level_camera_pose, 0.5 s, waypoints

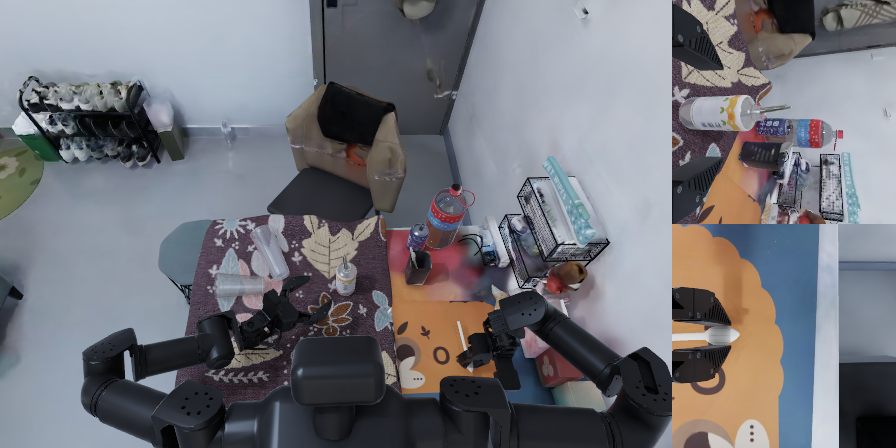R 399 1188 309, 0 100 -3, -100 0 -3, 23. L -35 1099 500, 71 26 65, 68 0 -74, 95. Camera 1245, 1 83 55, 100 -1 0
R600797327500600497400500497023 L491775375571526565568500426095

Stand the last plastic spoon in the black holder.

R598782335487596477413500550000
